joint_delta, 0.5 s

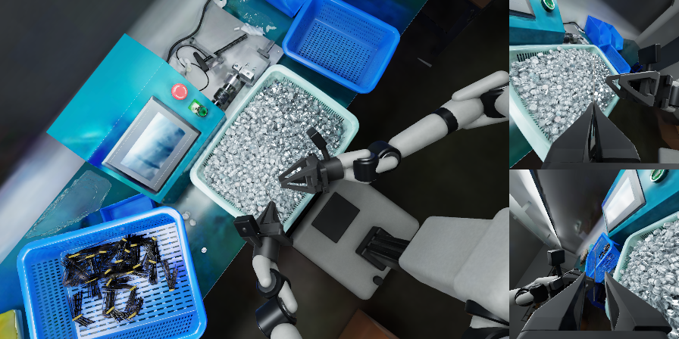R joints -22 42 -66 -123 86 -17 4, 404 100 249, 63 78 -3, 39 -35 -85, 30. L joints -81 68 -109 -100 97 -5 -36, 391 165 229, 42 -79 -45, -59 -61 53, 2. Camera 427 189 1003, 7 -9 -99, -80 -60 0

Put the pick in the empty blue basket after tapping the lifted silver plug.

R488495486510505483496499 L502494505498497496487498
